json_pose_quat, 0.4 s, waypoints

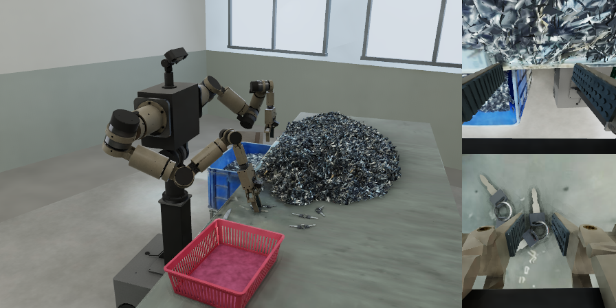R 523 -256 23, 31 4 -95, 1 -100 -4, 33. L 389 445 87, 3 -2 -100, -3 -100 2, 76. Camera 941 -1742 820, -32 88 -34, 94 34 0
{"right": {"position": [0.523, -0.256, 0.023], "rotation": [0.019, -0.987, -0.002, -0.158], "gripper": 0.033}, "left": {"position": [0.389, 0.445, 0.087], "rotation": [0.009, 1.000, -0.013, 0.015], "gripper": 0.076}}

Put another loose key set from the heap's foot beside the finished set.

{"right": {"position": [0.523, -0.256, 0.032], "rotation": [0.019, -0.987, -0.003, -0.158], "gripper": 0.035}}
